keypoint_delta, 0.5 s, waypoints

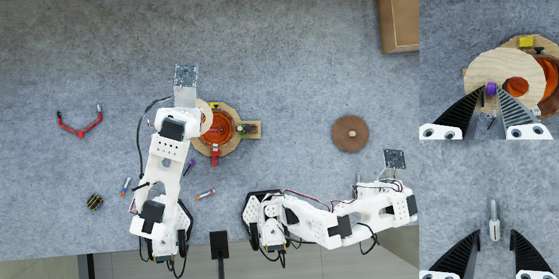R 337 669 -108, 0 100 0, 100 0 -7, 23. L -37 585 45, 7 98 16, 99 -5 -11, 7. Camera 696, -1 100 1, 100 1 0

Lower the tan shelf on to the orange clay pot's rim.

R500500500505500500496500500 L548524499484504468497502462
